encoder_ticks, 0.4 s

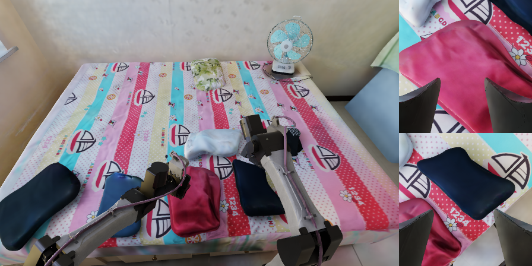R joints 9 94 105 -75 33 47, 352 -294 278, 45 -48 -75, -72 -70 1, 83. L joints -36 87 58 -2 5 2, 349 9 170, 64 -58 -50, -66 -75 1, 61. Camera -58 -37 894, 68 -4 -73, -7 -100 -1
2152,3113,3241,1194,2425,2581,83,1637,3034,2710,2029,2102,2076,61

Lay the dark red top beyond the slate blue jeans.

2152,3113,3241,1194,2425,2581,84,1639,3170,2633,2220,2109,2080,58
